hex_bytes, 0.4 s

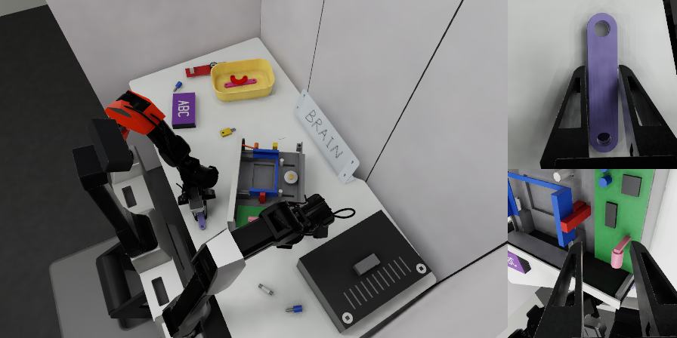R 80 952 398, 4 83 56, -6 56 -83, 30. L -175 1144 497, 12 83 -55, -98 0 -22, 21. Camera 1157, 0 86 51, 100 0 0

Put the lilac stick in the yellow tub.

800800800800800800B668417F176F8007F17E6FFF
